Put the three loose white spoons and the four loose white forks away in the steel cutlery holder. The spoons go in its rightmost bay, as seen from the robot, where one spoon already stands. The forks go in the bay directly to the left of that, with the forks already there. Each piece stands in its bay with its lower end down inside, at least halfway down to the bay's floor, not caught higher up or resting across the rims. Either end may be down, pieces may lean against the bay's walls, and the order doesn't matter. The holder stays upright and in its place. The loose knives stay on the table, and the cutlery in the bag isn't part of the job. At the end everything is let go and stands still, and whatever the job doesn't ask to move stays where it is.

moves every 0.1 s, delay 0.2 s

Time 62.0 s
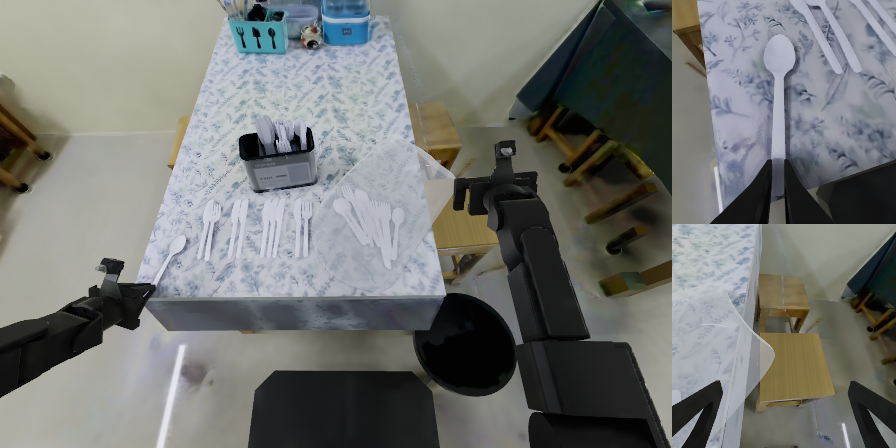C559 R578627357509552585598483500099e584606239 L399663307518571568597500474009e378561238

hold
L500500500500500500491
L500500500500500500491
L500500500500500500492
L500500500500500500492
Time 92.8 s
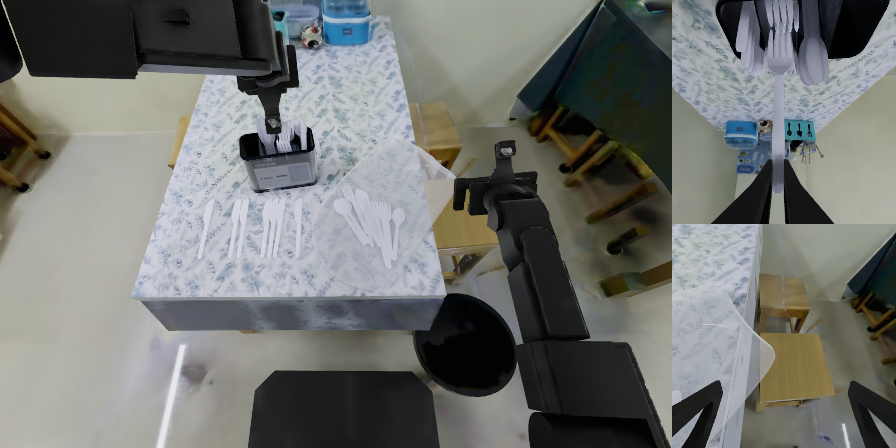C559 R578627357509552585598483500099e584606239 L469596389492576565401501487008e431516314

L501517500
L501519500
L501524499
L501526499
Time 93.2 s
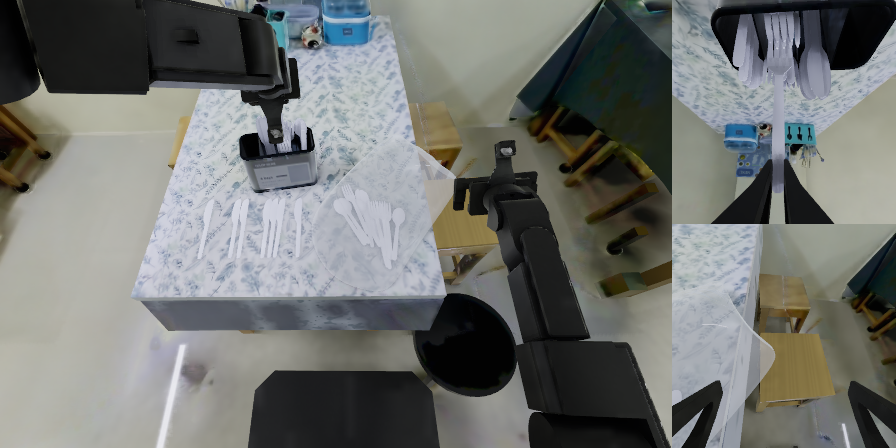C559 R578627357509552585598483500099e584606239 L469602389492576565401501487008e432520315

L500528499
L500528500
L500526500
L500525500
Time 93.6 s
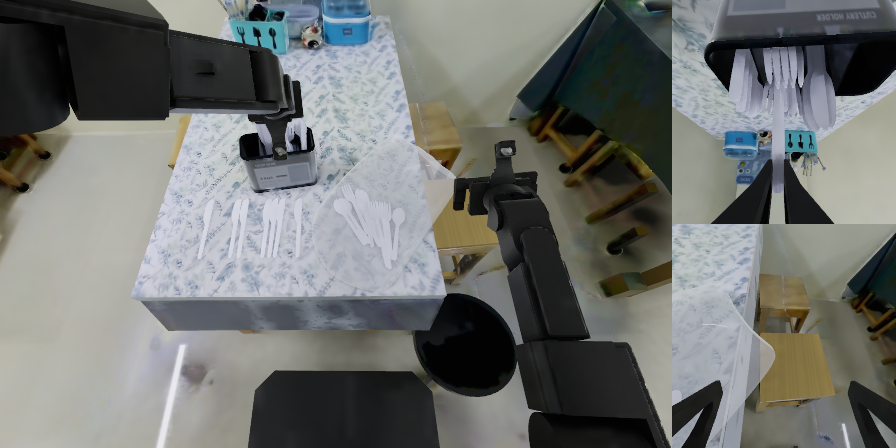C559 R578627357509552585598483500099e584606239 L469613388492576565401501487008e434527315

L500520501
L499517501
L499510502
L499506502
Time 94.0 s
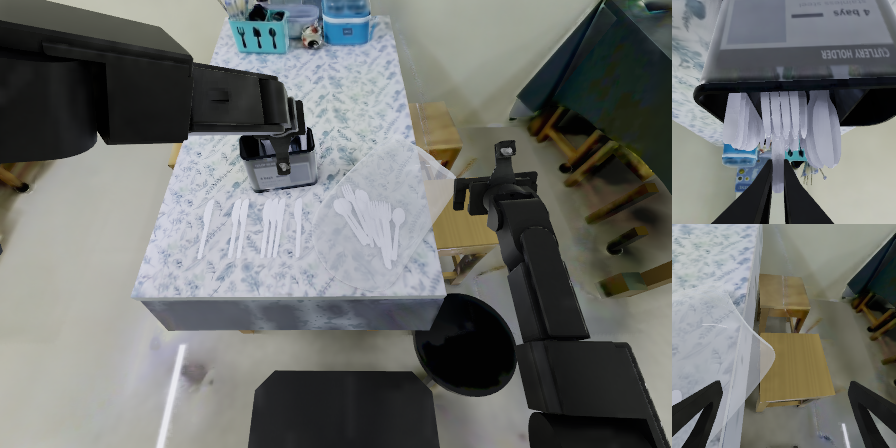C559 R578627357509552585598483500099e584606239 L470621387492576565401501487008e437533315

L500502502
hold
hold
hold
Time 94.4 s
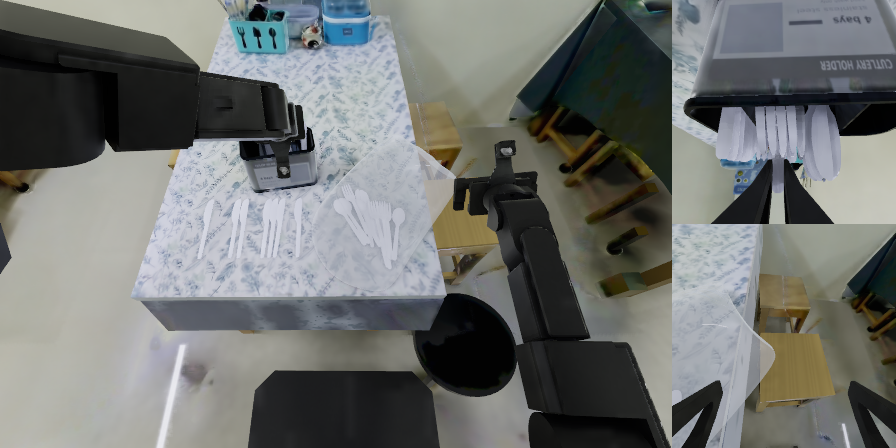C559 R578627357509552585598483500099e584606239 L469623387492576565401501486008e437535315

hold
hold
hold
L500500500500500500514
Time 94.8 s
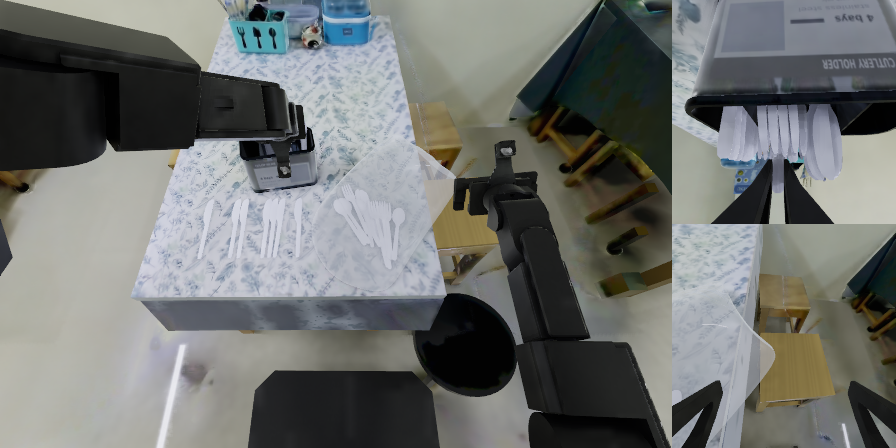C559 R578627357509552585598483500099e584606239 L469623388492576565401501486008e438535315

L500501499500500500512
L500495496500500500510
L500490492
L504478485
L505469479
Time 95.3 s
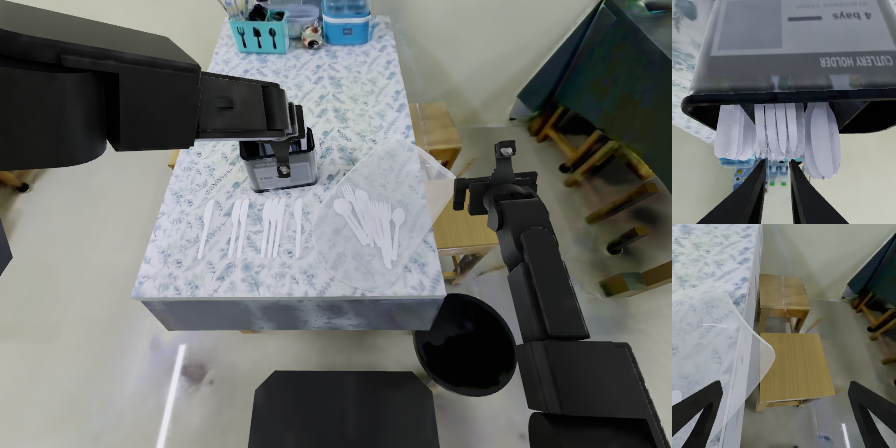C559 R578627357509552585598483500099e584606239 L469623387490575565401499486018e437534315

L503454477500501497540
L506449473500501497540
L510454471499502497540
L512461473499503497538
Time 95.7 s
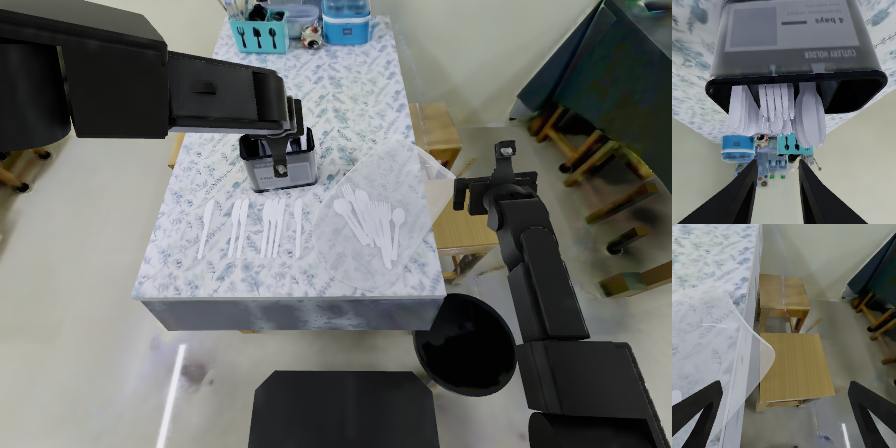C559 R578627357509552585598483500099e584606239 L469612380489575565401498485041e431528314

L508470479499503497527
L504476483499502498512
L500483489
L502488492e491498496
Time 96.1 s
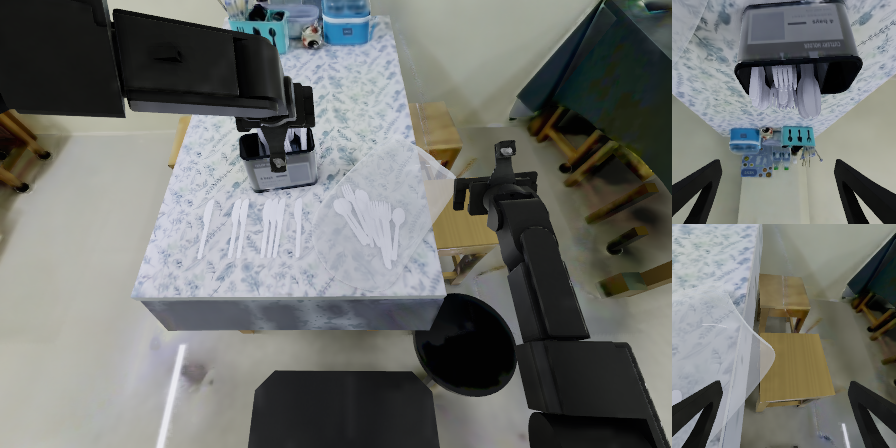C559 R578627357509552585598483500099e584606239 L472598371490575565401499487089e425520312

L500492495e492500497
L499495497
L498497497
L498497497
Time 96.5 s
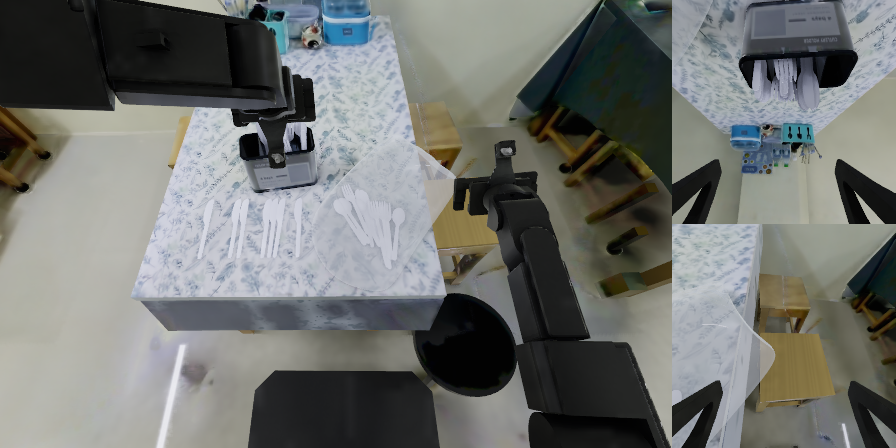C559 R578627357509552585598483500099e584606239 L472595371491575565401500487089e423519311

L498497497
L498497497
L499498498
hold
hold
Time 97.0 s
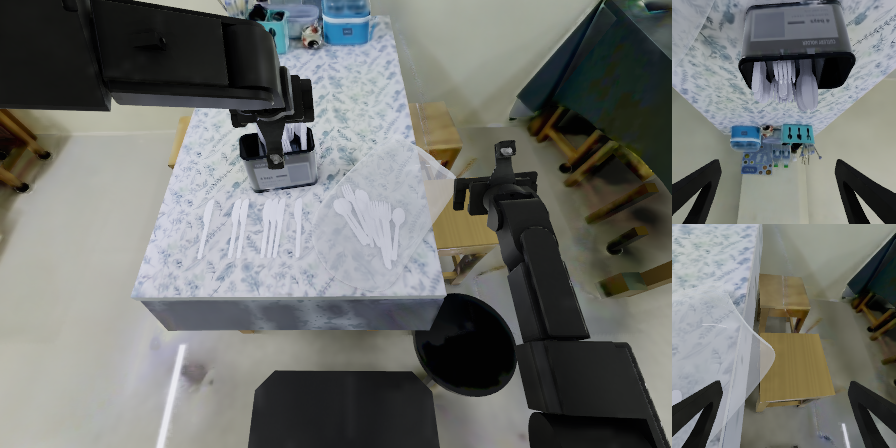C559 R578627357509552585598483500099e584606239 L472595370492575565401500487089e422519311

hold
hold
hold
hold
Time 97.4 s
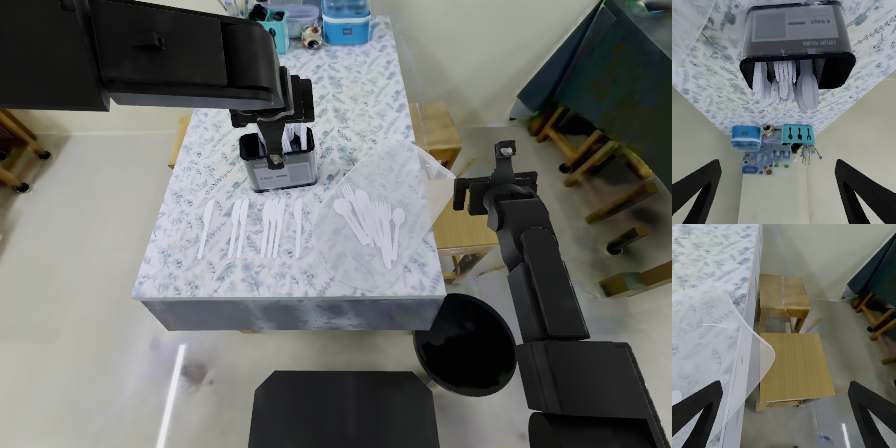C559 R578627357509552585598483500099e584606239 L472595370492576565401500488089e422519311

hold
hold
hold
hold
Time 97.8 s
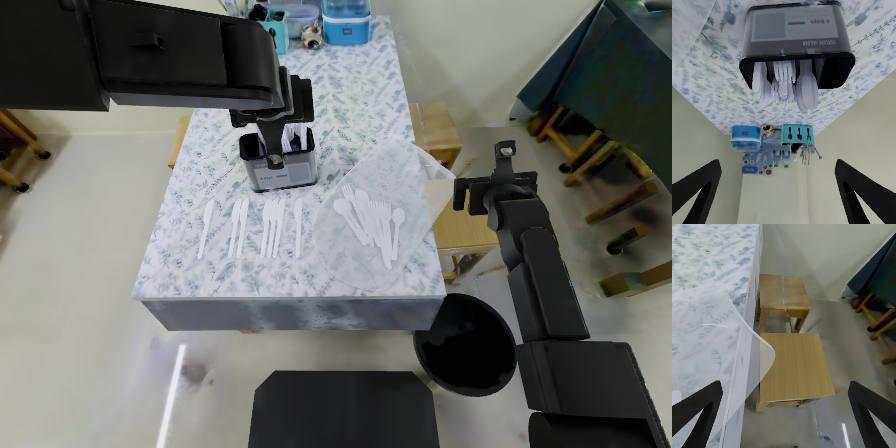C559 R578627357509552585598483500099e584606239 L472595370492576565401500488089e422519311

hold
hold
hold
hold
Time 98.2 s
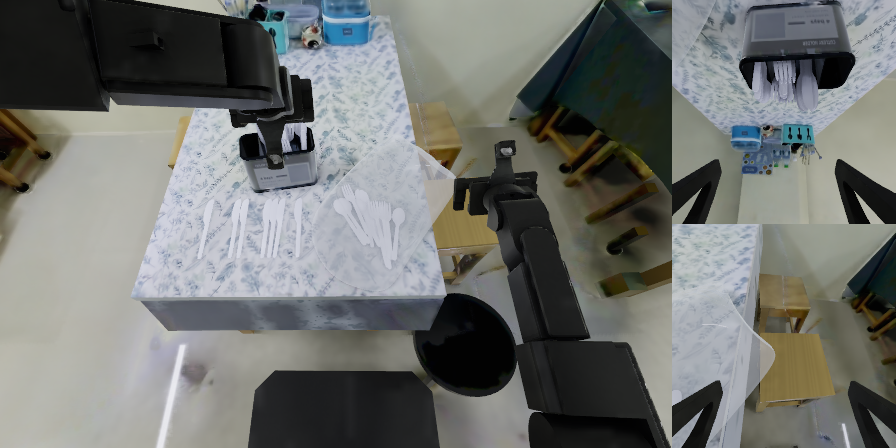C559 R578627357509552585598483500099e584606239 L472595370492576565401500488089e422519311

hold
hold
hold
hold
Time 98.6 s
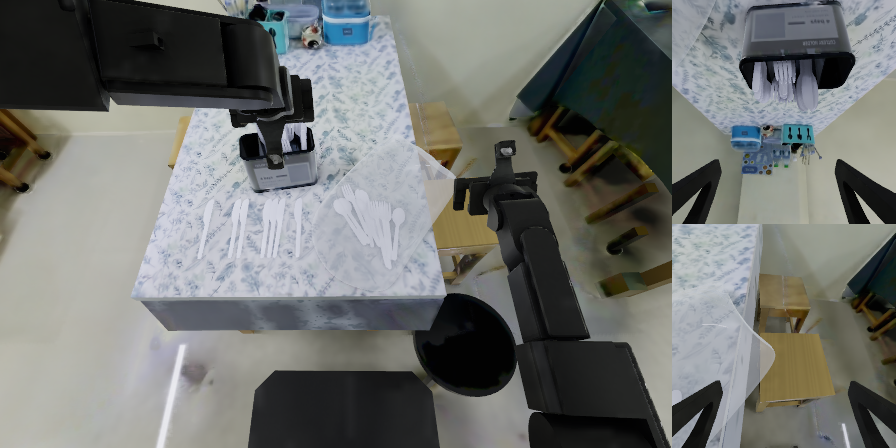C559 R578627357509552585598483500099e584606239 L472595370492576565401500488089e422519311

done
